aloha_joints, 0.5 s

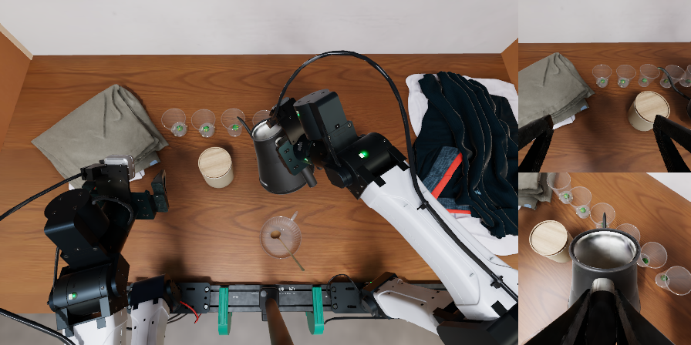R joints 33 84 76 -44 -3 -5, 325 -27 229, 48 38 -79, 63 -78 2, 23. L joints 15 35 41 -38 14 8, 245 271 248, 87 -1 -50, -2 -100 0, 95. Camera 60 32 786, 33 -1 -94, 0 -100 0
[0.256, 0.605, 0.718, -0.655, 0.239, 0.134, 0.99, 0.571, 1.470, 1.333, -0.774, -0.059, -0.094, 0.24]

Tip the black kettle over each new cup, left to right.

[0.256, 0.605, 0.718, -0.655, 0.239, 0.134, 1.00, 0.569, 1.370, 1.281, -0.673, -0.102, -0.089, 0.00]
